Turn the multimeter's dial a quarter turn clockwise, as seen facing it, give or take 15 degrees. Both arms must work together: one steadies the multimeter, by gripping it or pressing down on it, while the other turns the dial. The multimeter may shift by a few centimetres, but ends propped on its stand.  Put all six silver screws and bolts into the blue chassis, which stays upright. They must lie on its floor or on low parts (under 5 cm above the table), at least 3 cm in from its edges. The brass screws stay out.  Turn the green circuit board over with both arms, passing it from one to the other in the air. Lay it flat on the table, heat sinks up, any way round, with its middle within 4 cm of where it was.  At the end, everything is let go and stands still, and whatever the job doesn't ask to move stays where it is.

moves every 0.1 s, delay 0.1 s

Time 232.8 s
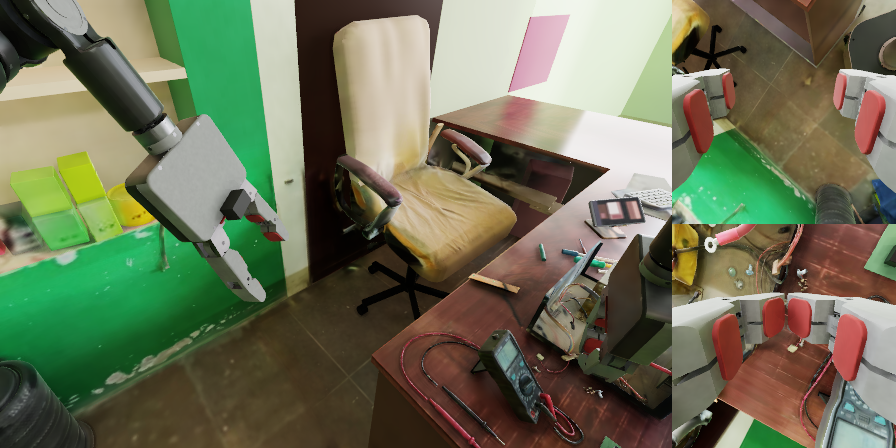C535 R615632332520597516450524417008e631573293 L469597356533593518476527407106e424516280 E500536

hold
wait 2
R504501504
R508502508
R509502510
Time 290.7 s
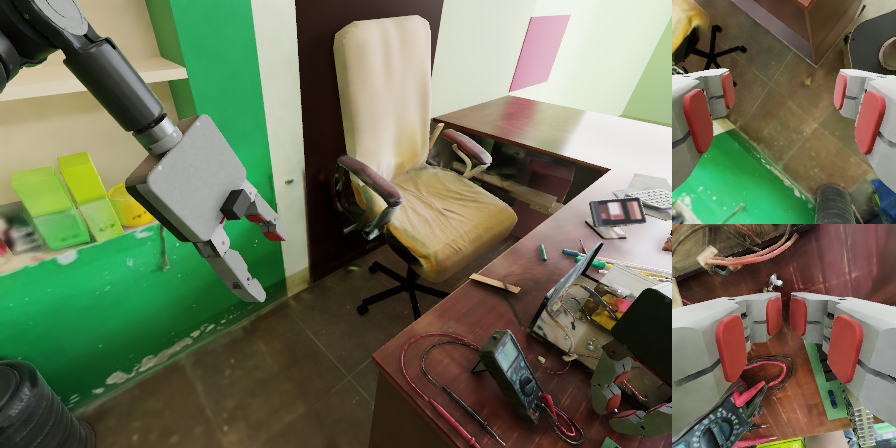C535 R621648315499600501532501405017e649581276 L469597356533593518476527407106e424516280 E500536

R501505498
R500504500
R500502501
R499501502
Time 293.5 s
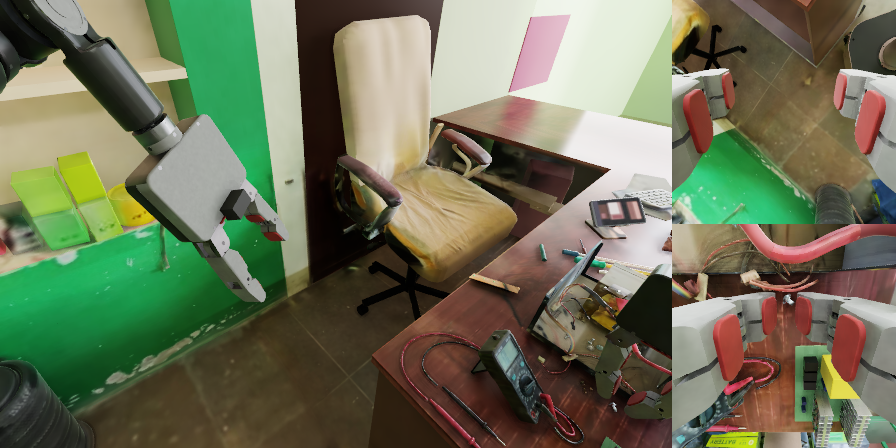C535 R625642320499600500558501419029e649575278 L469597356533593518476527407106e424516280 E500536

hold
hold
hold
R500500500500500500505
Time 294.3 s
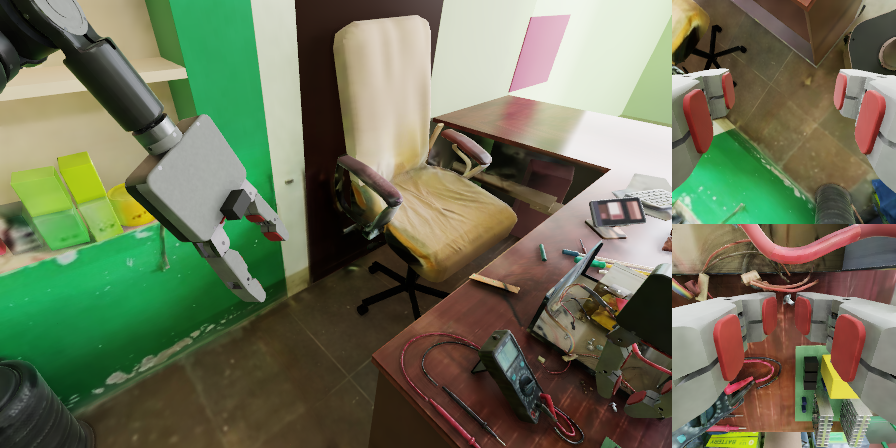C535 R625642320499600501558501419027e649575278 L469597356533593518476527407106e424516280 E500536

R500500500500500500505
hold
hold
hold
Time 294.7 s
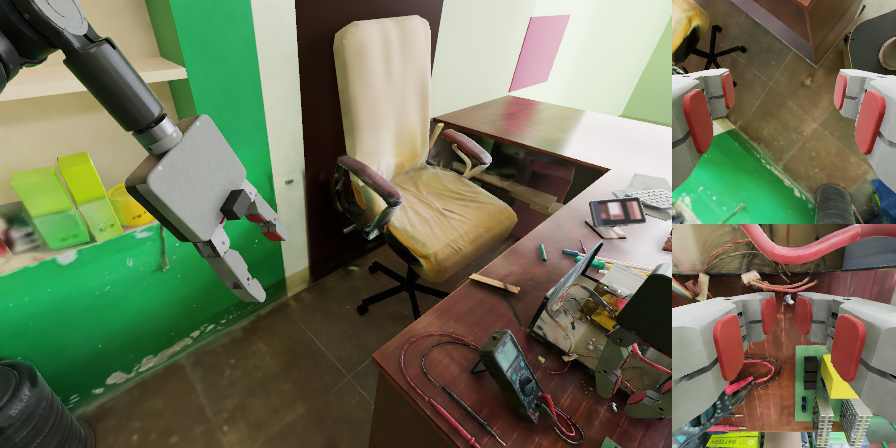C535 R625642320499600501558501419025e649575278 L469597356533593518476527407106e424516280 E500536

R500500500500500500506
R500501500
R500501500
hold
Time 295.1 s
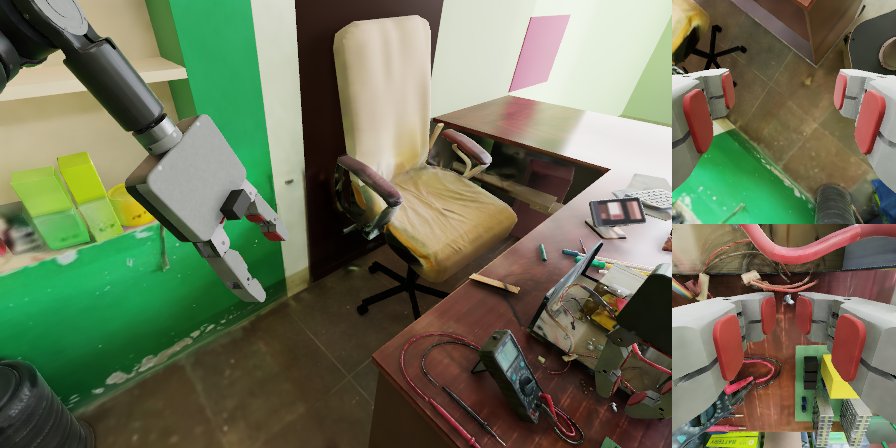C535 R625642320499600501558501419026e649575278 L469597356533593518476527407106e424516280 E500536

R500500500500500500506
hold
hold
hold
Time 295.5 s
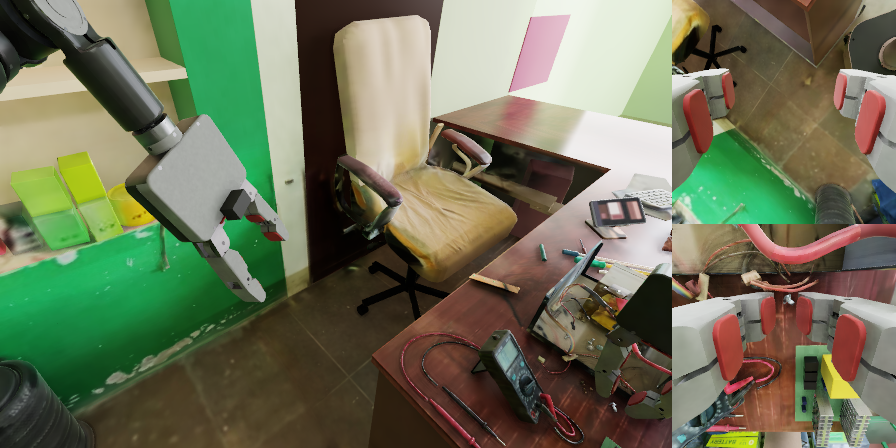C535 R625642320499600501558501419026e649575278 L469597356533593518476527407106e424516280 E500536

R500500500500500500507
hold
hold
hold
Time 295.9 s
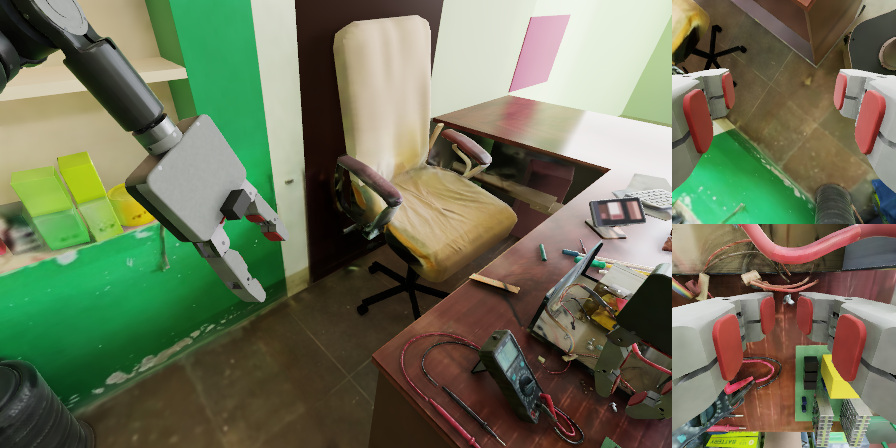C535 R625642320499600501558501419027e649575278 L469597356533593518476527407106e424516280 E500536

R500500500500500500506
hold
hold
hold
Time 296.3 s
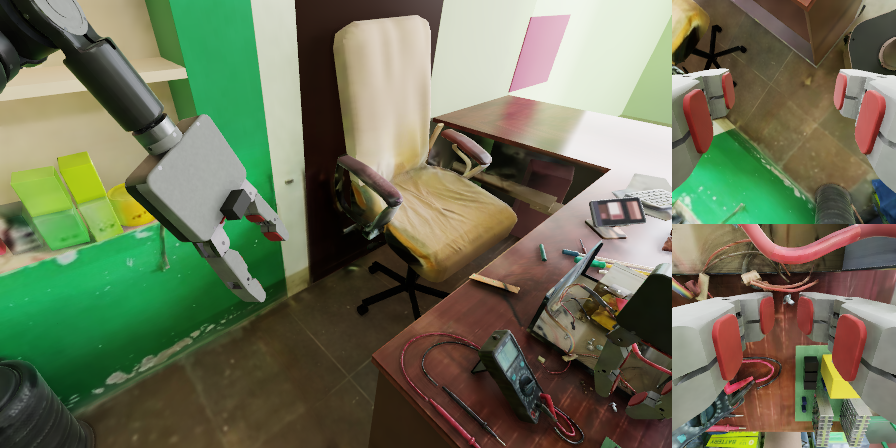C535 R625642320499600501558501419027e649575278 L469597356533593518476527407106e424516280 E500536

R500501500500500500505
R500501500500500500505
hold
hold
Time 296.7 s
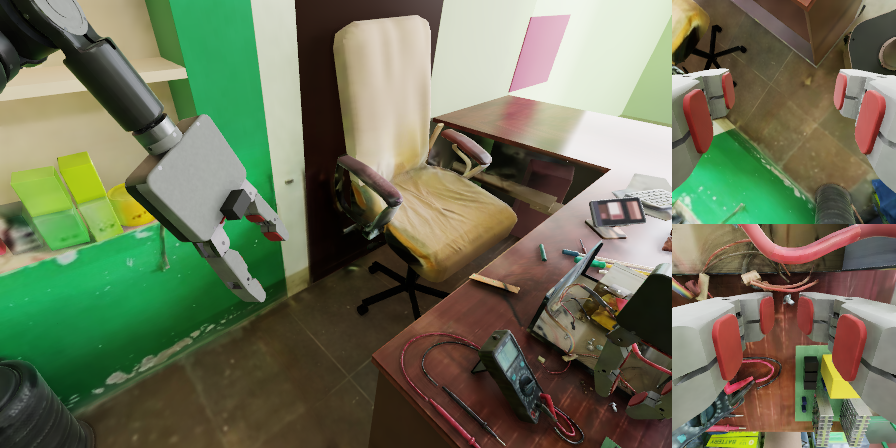C535 R625642320499600501558501419028e649575278 L469597356533593518476527407106e424516280 E500536

R501500500500500500505
R500500500500500500505
hold
hold
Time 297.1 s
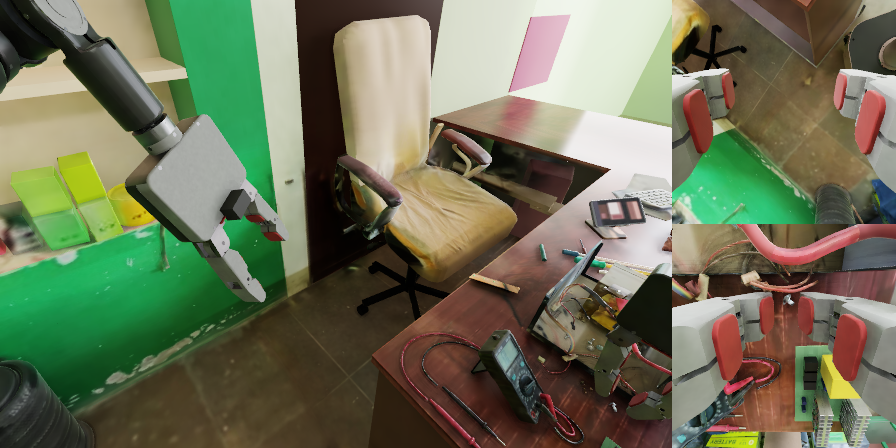C535 R625642320499600501558501419029e649575278 L469597356533593518476527407106e424516280 E500536

R500500500500500500505
R500500500500500500506
R500501500
hold
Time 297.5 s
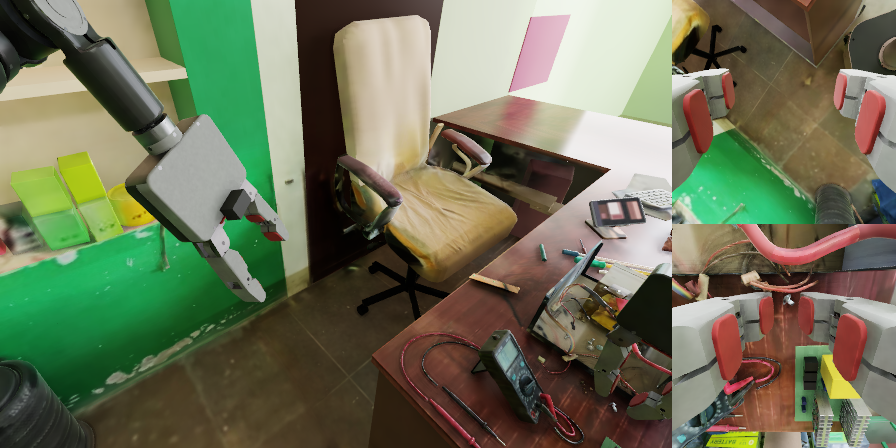C535 R625642320499600501558501419029e649575278 L469597356533593518476527407106e424516280 E500536

hold
R500500500500500500505
hold
hold
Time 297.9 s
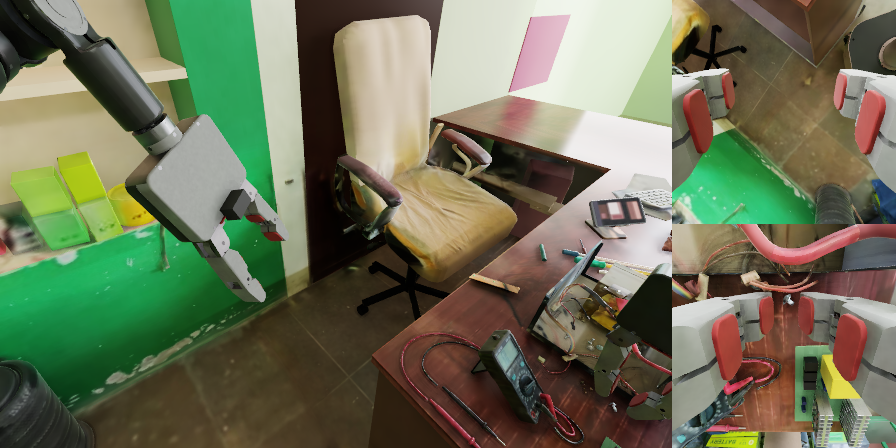C535 R625642320499600501558501419030e649575278 L469597356533593518476527407106e424516280 E500536

hold
R500500500500500500507
hold
hold
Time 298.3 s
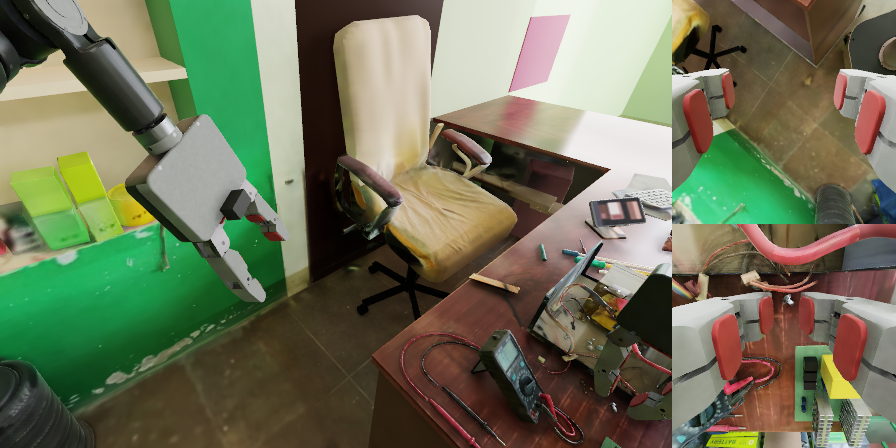C535 R625642320499600501558501419031e649575278 L469597356533593518476527407106e424516280 E500536

hold
R500500500500500500506
hold
R501505500500500500492
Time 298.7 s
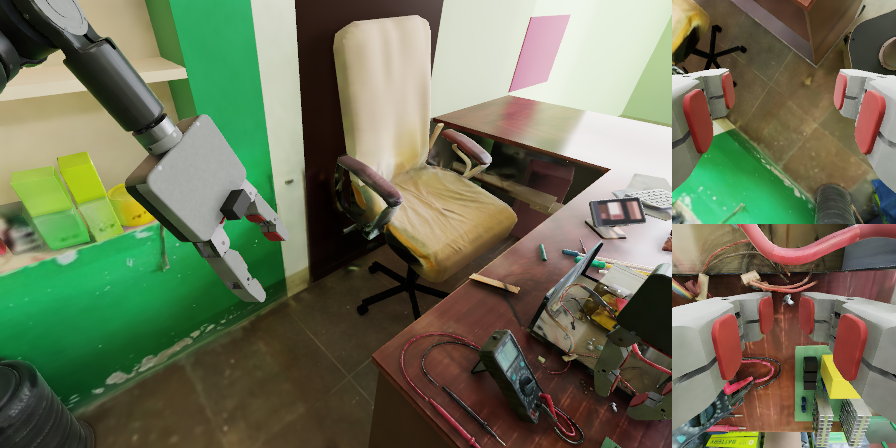C535 R625642320499600501558501419032e649575278 L469597356533593518476527407106e424516280 E500536

R502509499500500500495
R501509499
R501509500
R500510500
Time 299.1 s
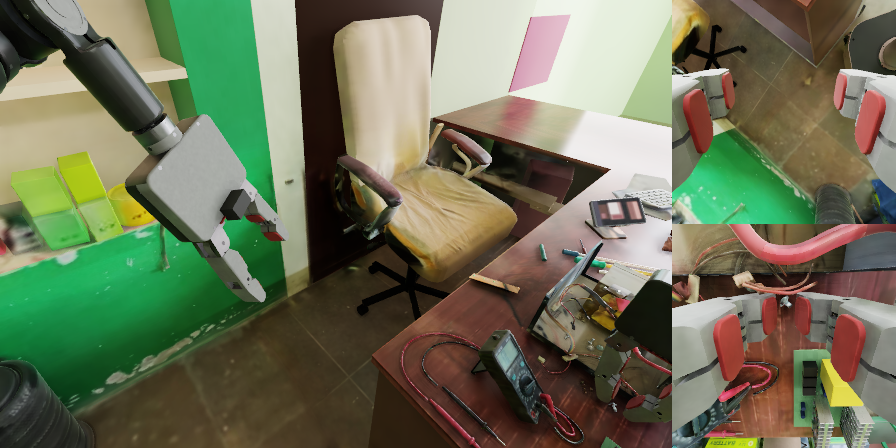C535 R626645320499600500558501419024e650577277 L469597356533593518476527407106e424516280 E500536

R500510499
R500507499
R500505499
R500505500
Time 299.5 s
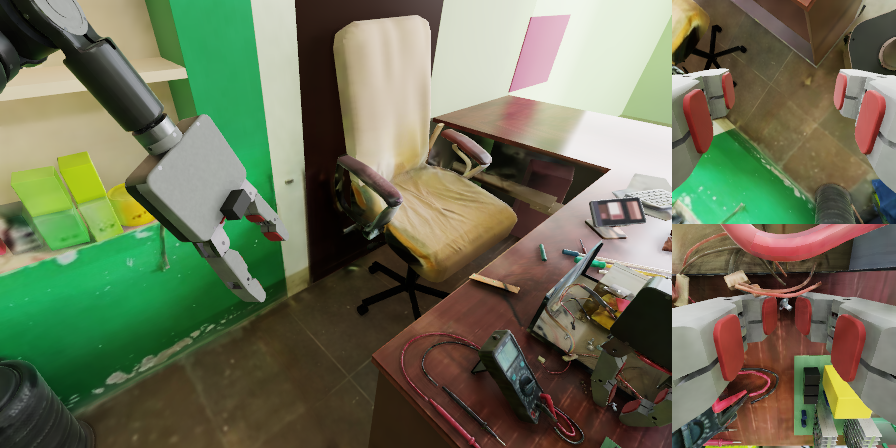C535 R626649319499600500558501419025e650579276 L469597356533593518476527407106e424516280 E500536

R500506500
R500504500500500500486
R500500500
R500500500500500500516
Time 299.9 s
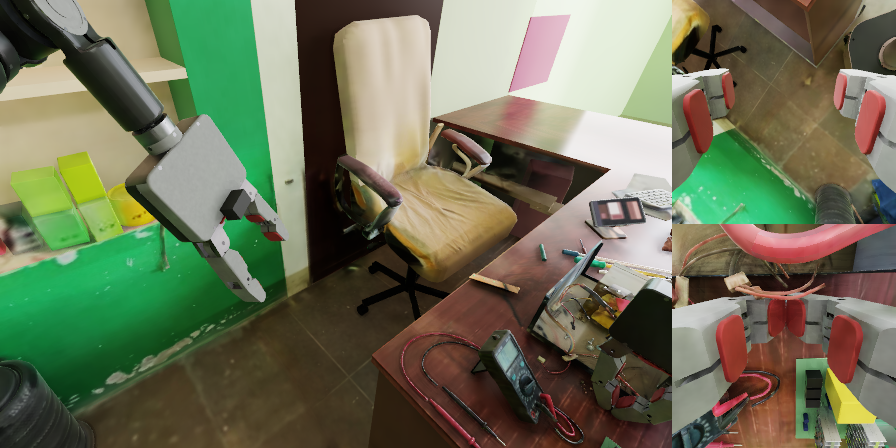C535 R626649320499600501558501418007e650579276 L469597356533593518476527407106e424516280 E500536

R500498502501500500518
R500497500
hold
hold
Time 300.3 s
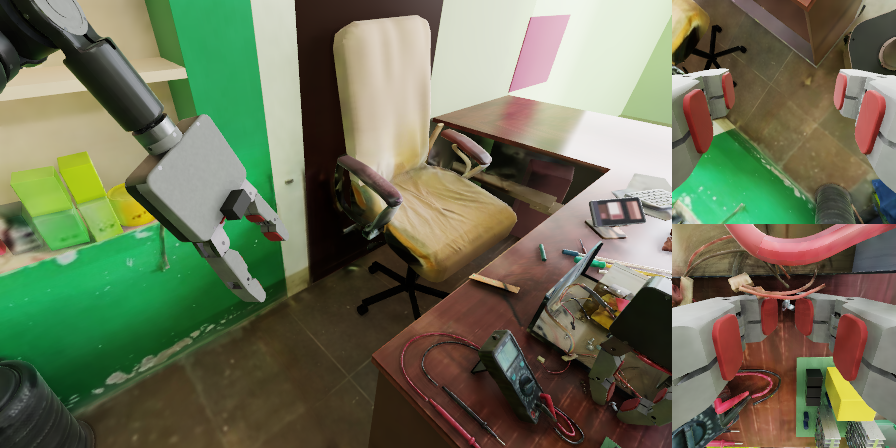C535 R626648320499600501558502418021e650579276 L469597356533593518476527407106e424516280 E500536

hold
hold
hold
hold
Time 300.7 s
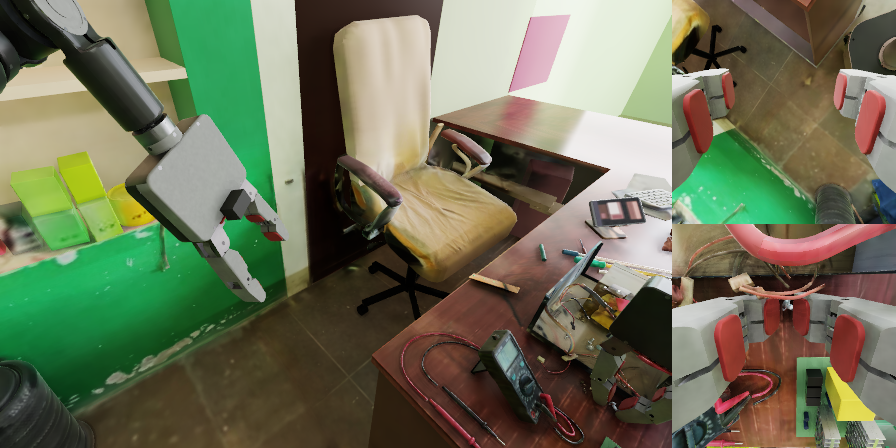C535 R626648320499600501558502418022e650579276 L469597356533593518476527407106e424516280 E500536

hold
hold
hold
hold
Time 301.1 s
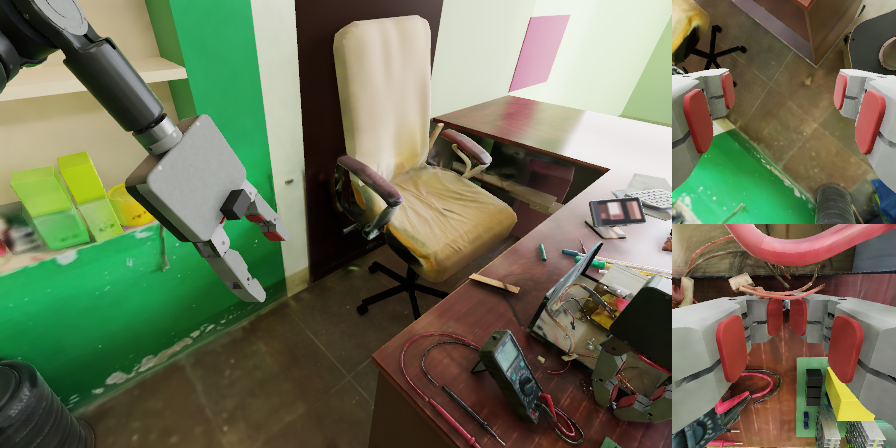C535 R626648320499600501558502418019e650579276 L469597356533593518476527407106e424516280 E500536

hold
hold
hold
hold
